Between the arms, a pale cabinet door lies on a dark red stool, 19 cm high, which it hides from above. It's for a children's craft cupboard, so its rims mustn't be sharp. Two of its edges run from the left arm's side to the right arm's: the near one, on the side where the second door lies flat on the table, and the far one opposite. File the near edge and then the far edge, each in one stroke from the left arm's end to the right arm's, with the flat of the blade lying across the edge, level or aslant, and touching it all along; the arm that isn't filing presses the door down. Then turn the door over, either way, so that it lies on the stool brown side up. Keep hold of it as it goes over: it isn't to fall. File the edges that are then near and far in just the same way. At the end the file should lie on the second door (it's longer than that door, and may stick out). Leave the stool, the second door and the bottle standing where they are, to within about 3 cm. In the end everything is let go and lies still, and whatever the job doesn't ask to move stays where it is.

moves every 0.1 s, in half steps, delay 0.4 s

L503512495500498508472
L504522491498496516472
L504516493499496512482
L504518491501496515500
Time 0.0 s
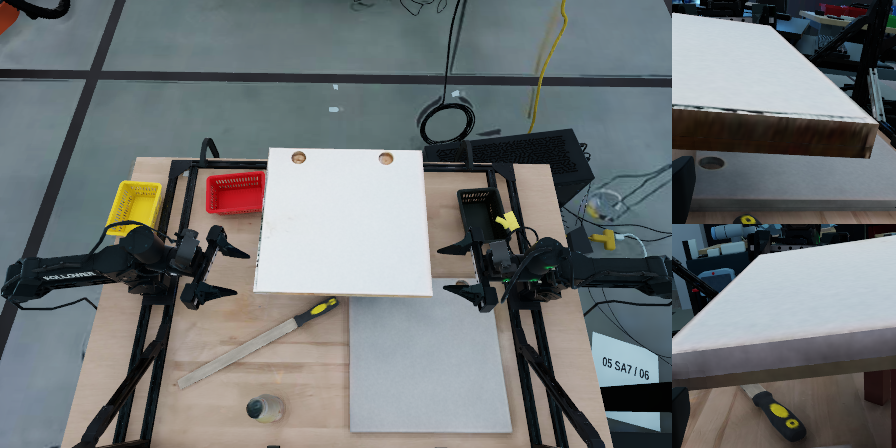C566 R556706316400502499499512599080 L452705311598502480480485403080

L507524487502496519500
L507524485502494519500
L504518491501496515500
L505516489503496513500
L507520485507494516500
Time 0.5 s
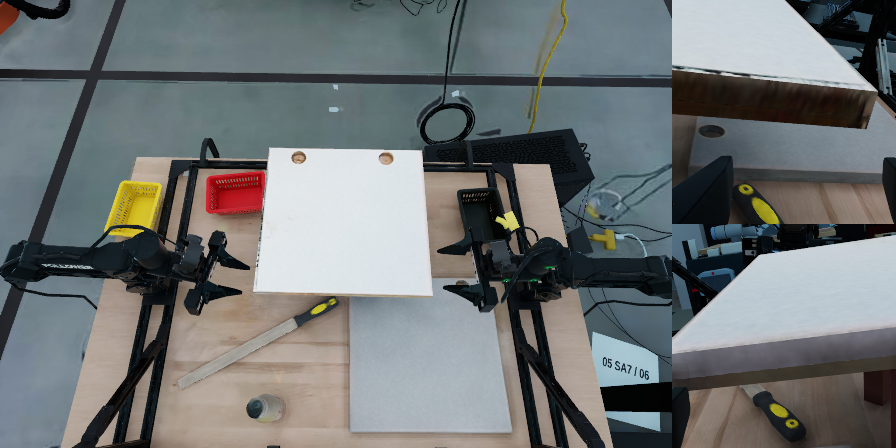C566 R556706316400502499499512599080 L453710308597515483485483403052

L508522481508494518500
L507516487507494514500
L505516485507496514500
L508516481511496515500
L508518481513494515500
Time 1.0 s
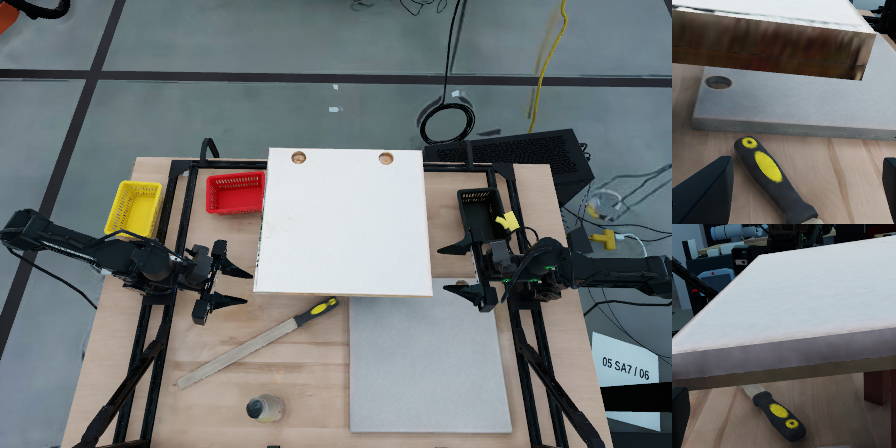C566 R556706316400502499499512599080 L455716304595530488492486401052

L507516485510494512500
L507516485510494512500
L510518484511492513500
L510518482513494513500
L509518486512494511500
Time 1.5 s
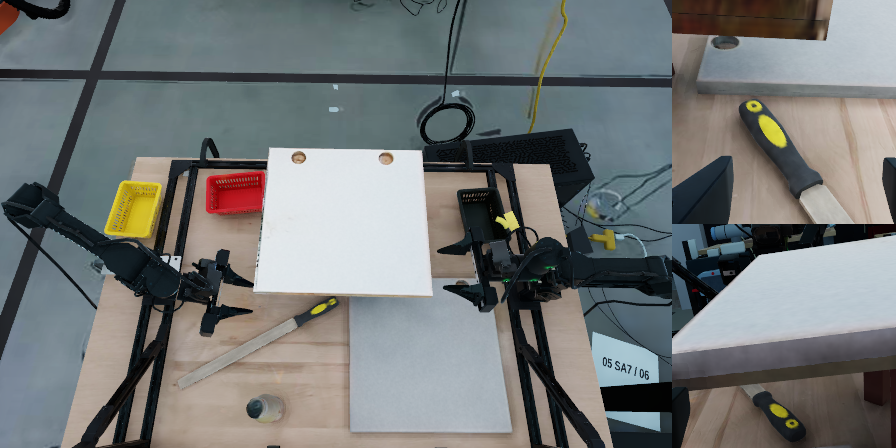C566 R556706316400502499499512599080 L456720300591542495497494400052

L511518486508494510500
L511522486508492512500
L511522486508490512500
L511522486508490512500
L508514492504492509500
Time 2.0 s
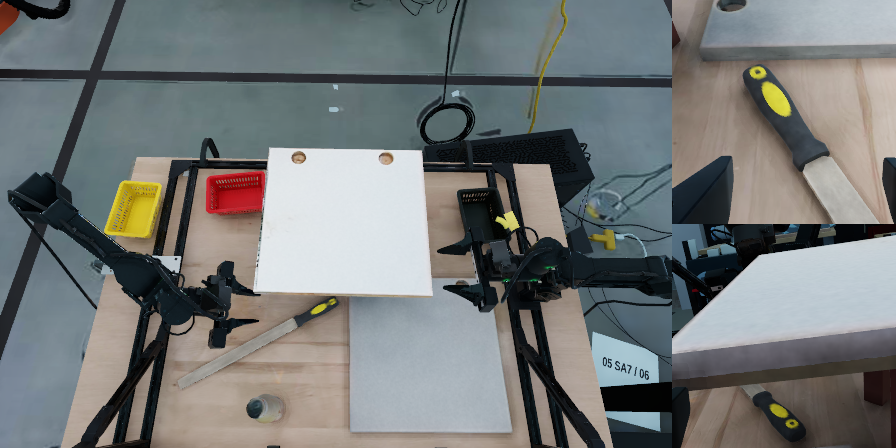C566 R556706316400502499499512599080 L459726296585552504502505400052

L512512492500490508500
L512520492500486508500
L516524491498484510500
L514522491498486510500
L513520495496484507500
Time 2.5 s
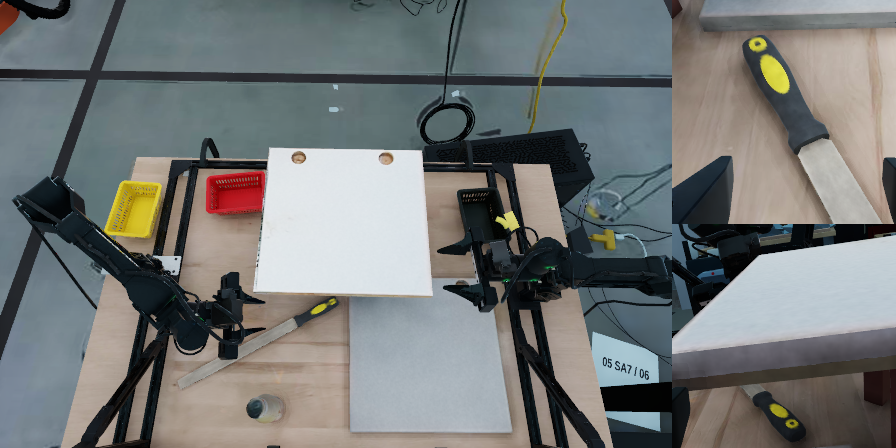C566 R556706316400502499499512599080 L461730294579559513509510401052

L511520496494482507500
L513518499494482507500
L513516497495486505500
L507510497497492503500
L504510499495492503500
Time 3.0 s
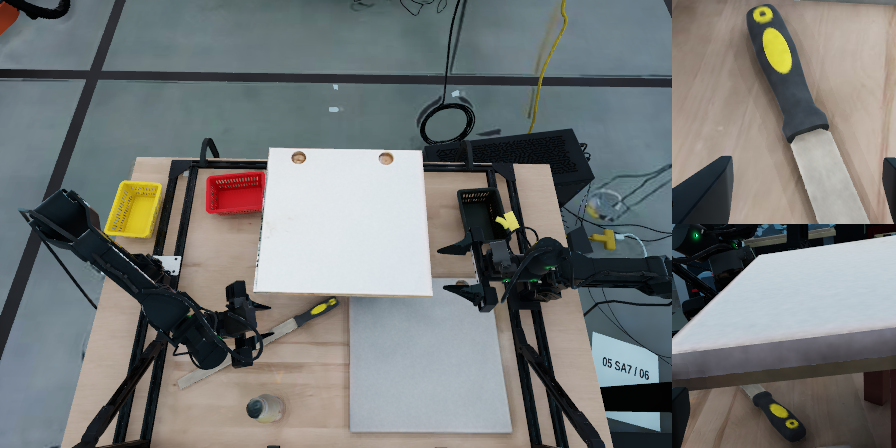C566 R556706316400502499499512599080 L465736292572565522523508403052

L506510499495490503500
L508512500495488503500
L508512500495488503500
L508510500496490501500
L506508501496492501500
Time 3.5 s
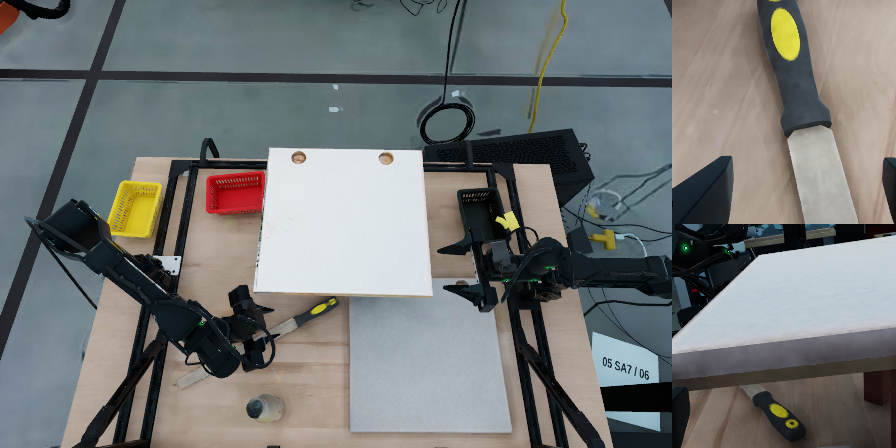C566 R556706316400502499499512599080 L467739292568569527532506405052

L504504501
L502506498498496502500
L502508500
L502508498498496502500
L502510500
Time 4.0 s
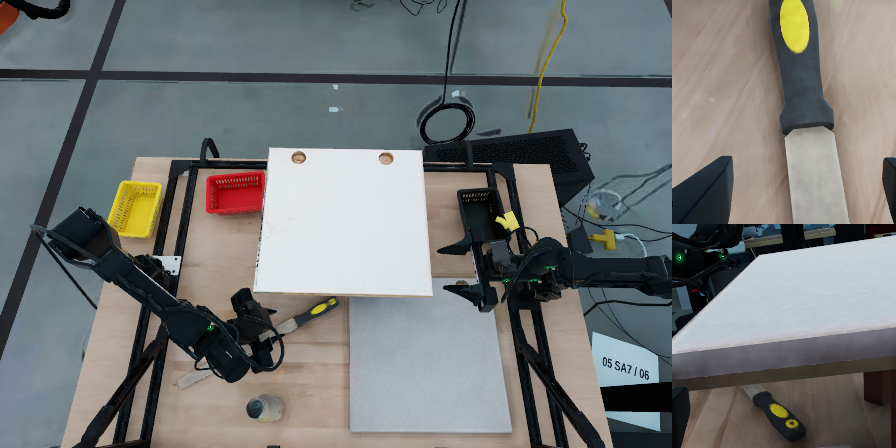C566 R556706316400502499499512599080 L468742292564570530540503408052

L502508500498494500500
L502510500
L504510499498496502500
L504508501498496502500
L502508500498496500500
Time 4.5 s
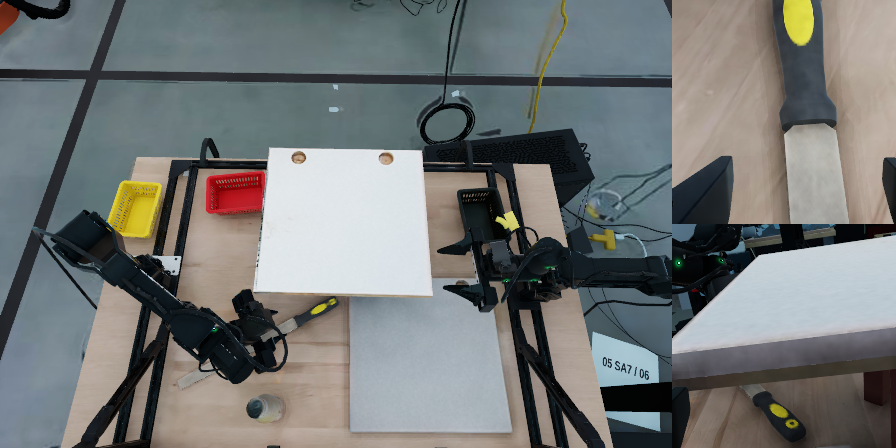C566 R556706316400502499499512599080 L469744292563571531542503409052

L502506500
hold
hold
hold
hold
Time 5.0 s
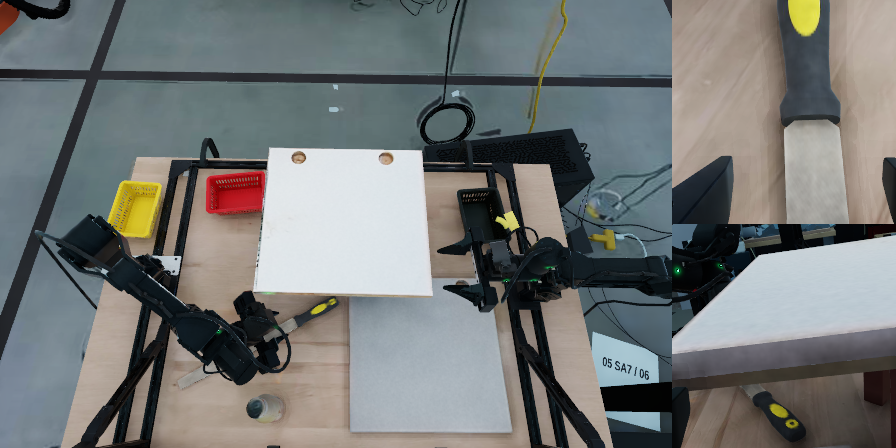C566 R556706316400502499499512599080 L469746292561572532546501411052

L498512498500498500500
L499522496
L500522498
L501522496500498500500
L500524498
L500520498
L500516498
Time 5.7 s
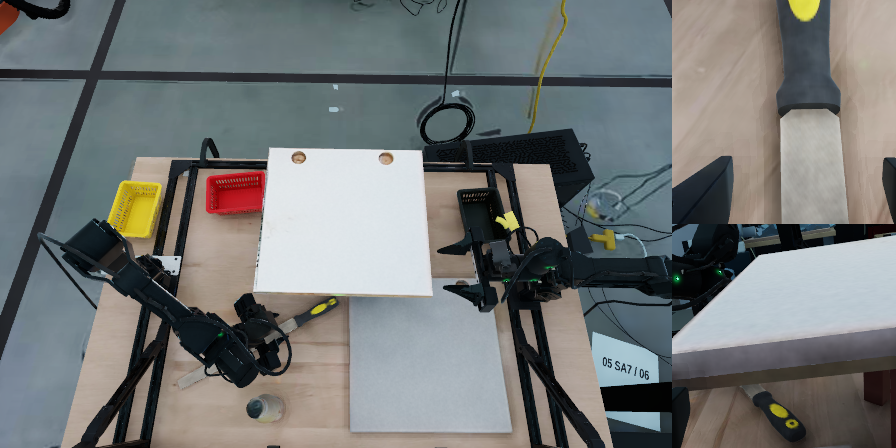C566 R556706316400502499499512599080 L469749292561572533547501412052

L500510498
L500506500500498500500
L500502500500498500460
L500500500498498500460
L500500500500500500460
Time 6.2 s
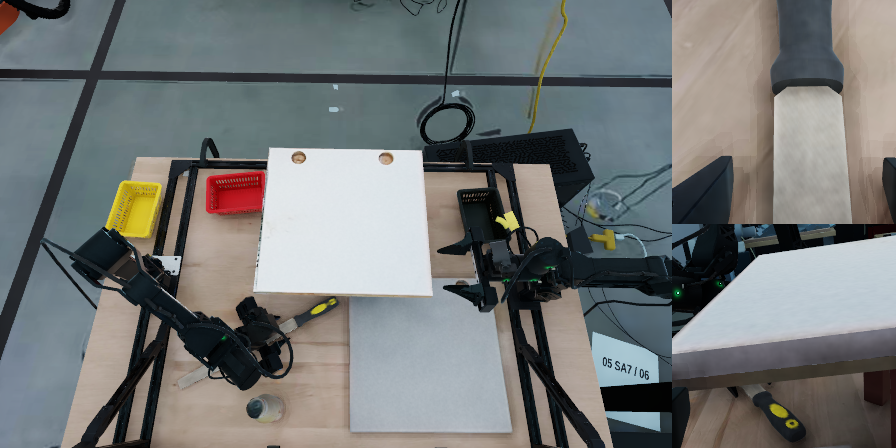C566 R556706316400502499499512599080 L469754291561572534547501412052

L500500500500500500474
L500500500500500500474
L500500500500500500474
L502480498500504500490
L502462498500506502490
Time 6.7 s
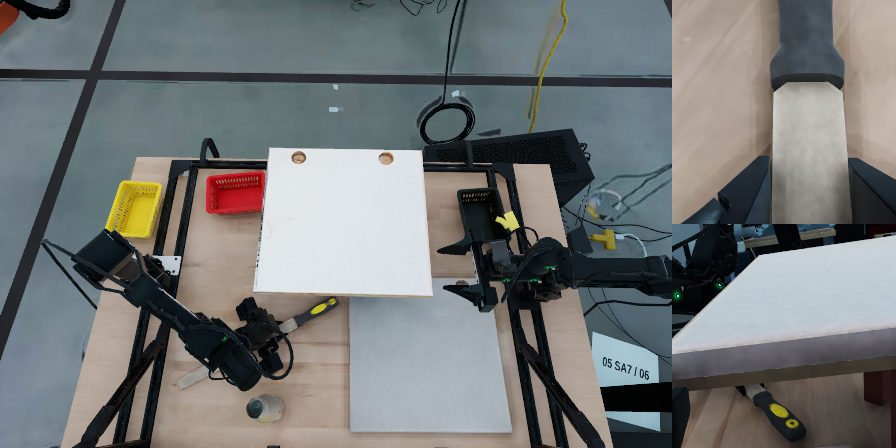C566 R556706316400502499499512599080 L469754291560572534548501412026

L507468495500516502490
L510484492502526500490
L513494489502534498490
L517492487501536496490
L517490487499536494490
L515488487499536494490
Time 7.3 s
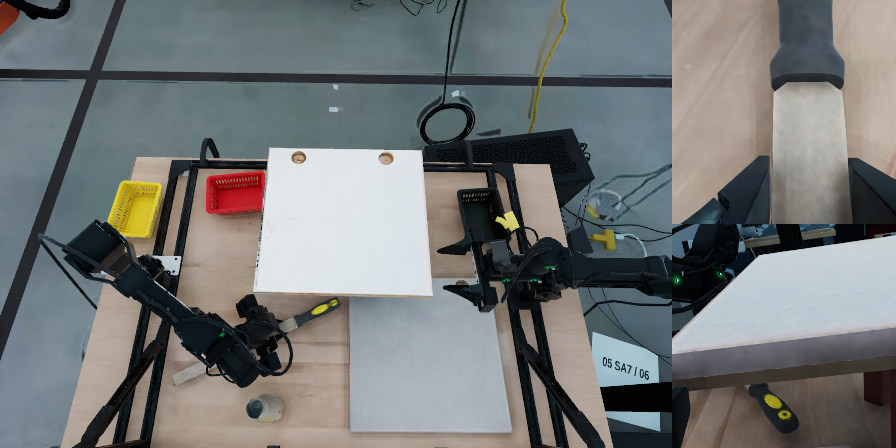C566 R556706316400502499499512599080 L470749290562573528539502408026

L513492487499536496490
L509494486500536498490
L501498486502536500490
L497500485500536500490
L491502484500536500490
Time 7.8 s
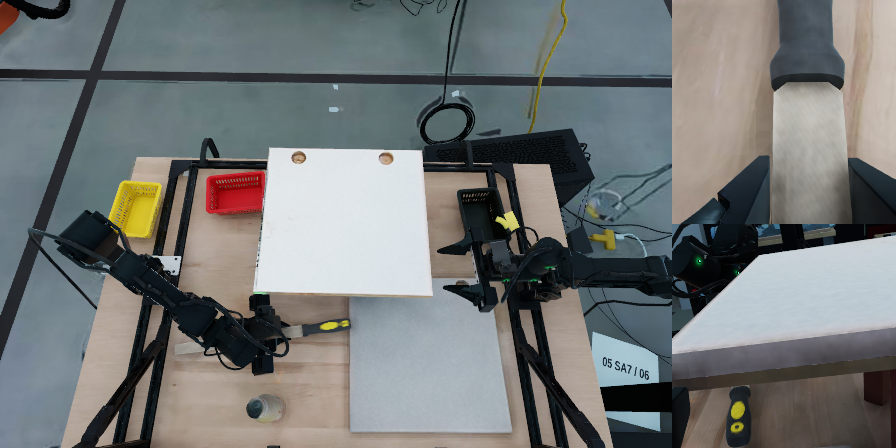C566 R556706316400502499499512599080 L474748287570571506509501400026

L489502485500534500490
L492502490502522500490
L493502492502516500490
L492500492500516502490
L487502493500518502490
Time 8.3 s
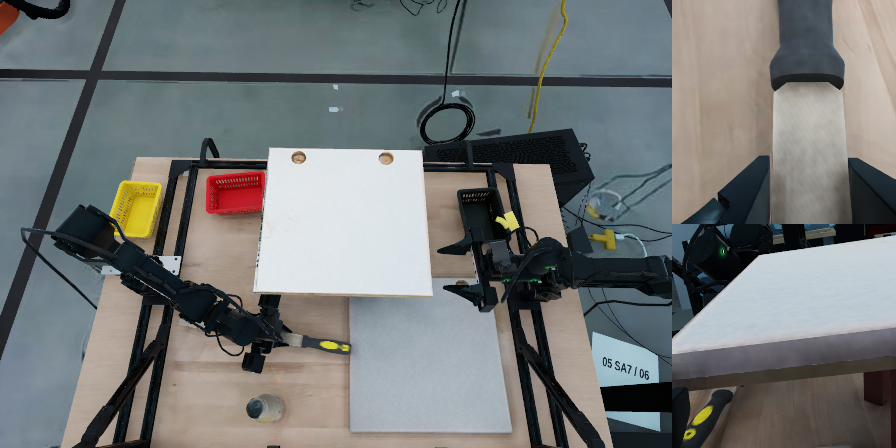C566 R556706316400502499499512599080 L473749283567573485478500403026

L493502496500512500490
L498504498
L502504498
L500508500
L500510500
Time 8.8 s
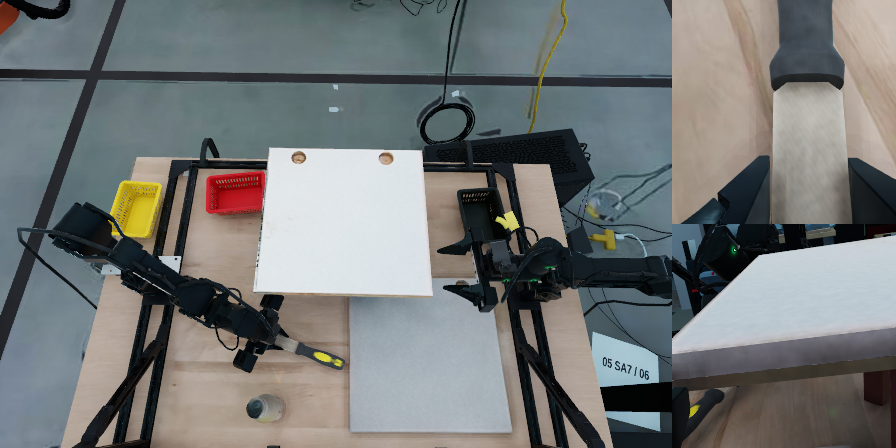C566 R556706316400502499499512599080 L470749281563574476464500407026

L500510500
L502506498
L500506500
L500508500
L500510500
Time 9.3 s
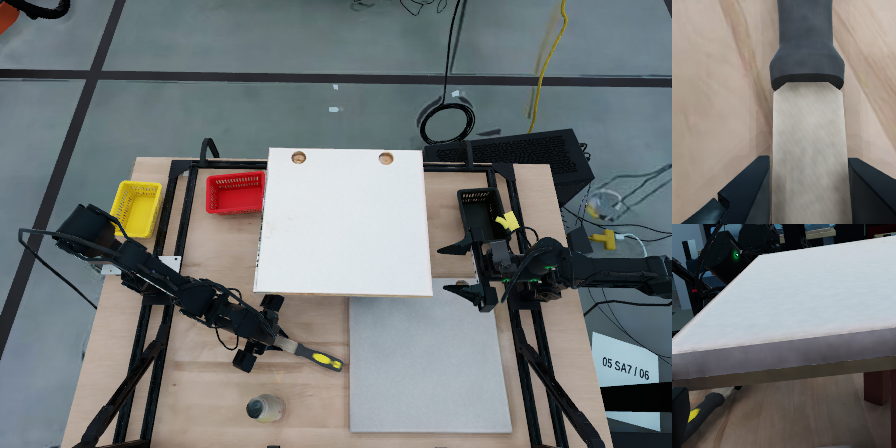C566 R556706316400502499499512599080 L470751281564573476464500407026

L500508500
L500508498
L500510500
L500506500
hold
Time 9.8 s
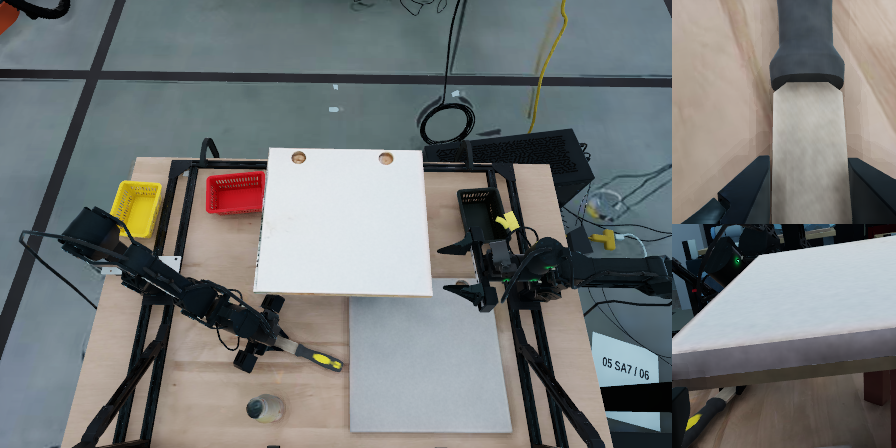C566 R556706316400502499499512599080 L470753281564573476464500407026

hold
hold
hold
L500500500500500502526
L500498500500500502526
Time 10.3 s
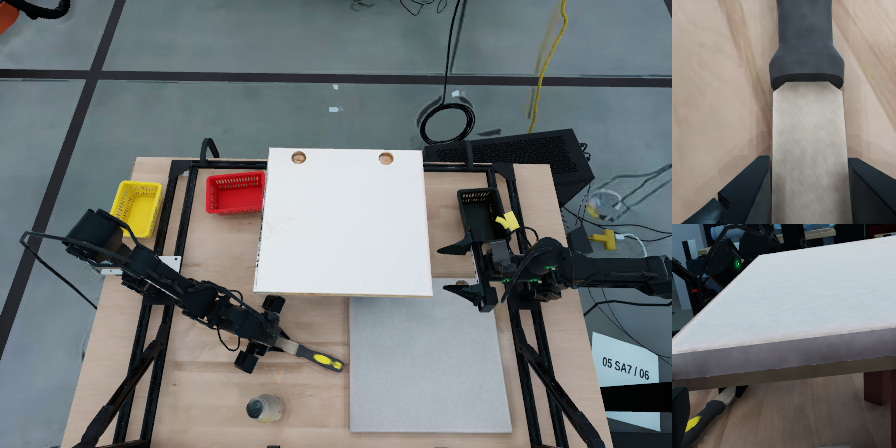C566 R556706316400502499499512599080 L471754281564573475464500407026

L500496500500500500523
L502490500500500498506
L500482498
L500476498
L500470502
L497468503
L495476503
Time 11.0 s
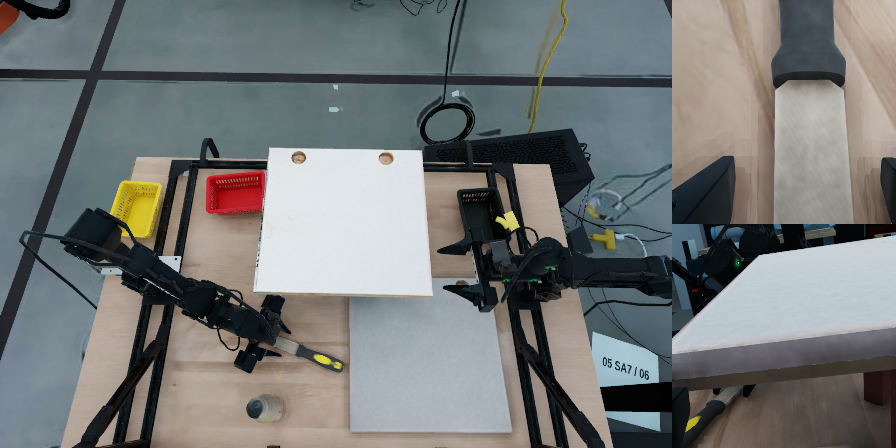C566 R556706316400502499499512599080 L470753281564573476465500406051

R500494498500500498472 L493478503502502498500
R501490496499500496472 L491474504
R501490496499500496483 L491478504
R499488494499500494500 L488478508500500498460
R500484492502498492500 L486474509503500497460
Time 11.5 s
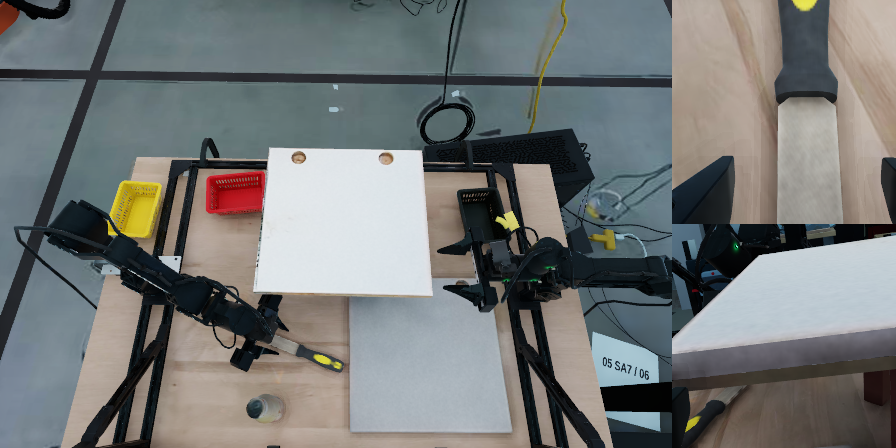C566 R556706316400502499499512599070 L469747282564573476464500407051

R500480490502498490500 L481474512503502497460
R498480491501500488500 L479474514502502498479
R495478487501500486500 L479474514502502498495
R494480488501500486500 L480474514
R491482486501498486500 L480476518503500497500
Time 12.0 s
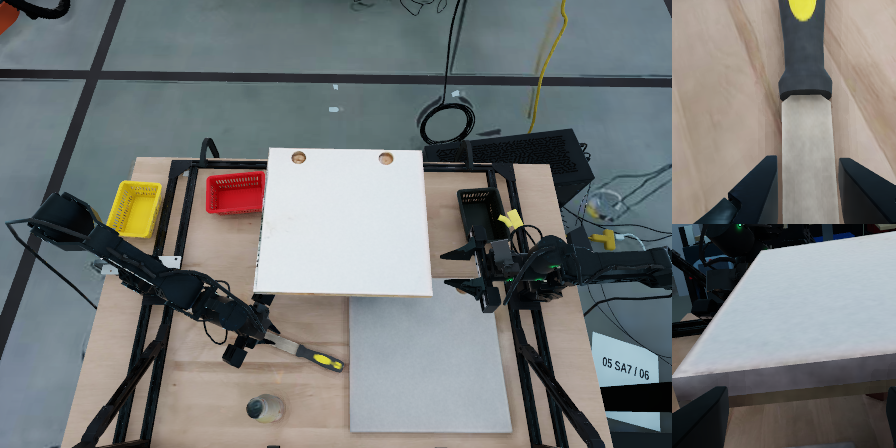C566 R557702314400508498499512599053 L466741283565573477463503407005

R489484487501500486500 L478476518
R485484484501500486500 L480478518
R485488484501500486500 L484480517502498498500
R490490490502500490500 L489486512
R488494489502500492500 L489484512
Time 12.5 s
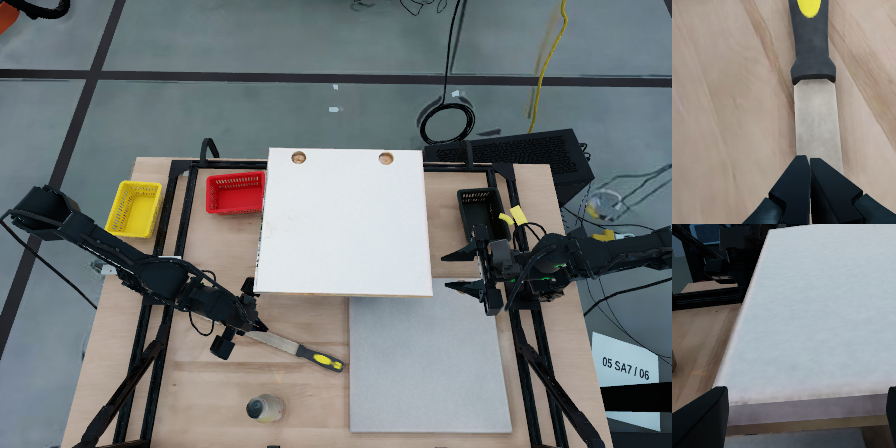C566 R555697311402520498500510599053 L460735287565572477462505408000

R482494488502500490500 L488482518
R484496488500500492500 L491484514500500498500
R484494488502500492500 L491482514501498496500
R481498483502500490500 L488480516
R483494484502500492500 L492484517
